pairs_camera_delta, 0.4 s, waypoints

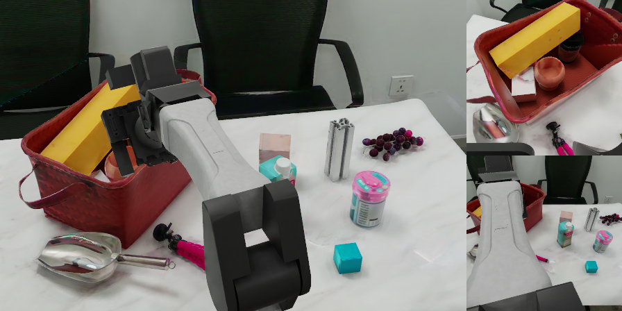R -136 17 978, -35 15 93, 88 -28 38, 74. Camera 821, 0 -80 -60

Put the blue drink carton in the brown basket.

position x=+159 y=-8 z=+48 rotation rx=-5.9 ry=-2.5 rz=-6.7
